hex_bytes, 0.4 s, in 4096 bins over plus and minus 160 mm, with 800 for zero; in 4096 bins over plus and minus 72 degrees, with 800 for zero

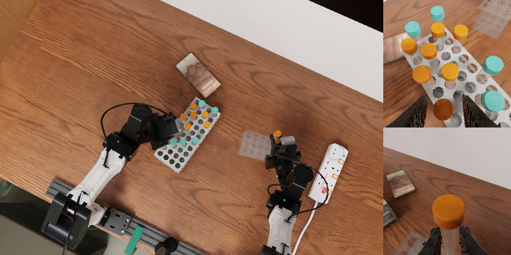R 259 1304 208, -16 32 93, 99 -1 17, 15. L -53 1316 240, 71 65 28, 33 4 -94, 32. Camera 1470, 0 98 18, 100 0 0

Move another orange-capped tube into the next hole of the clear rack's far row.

7F88097FD800800800E4D800800800800800800A27
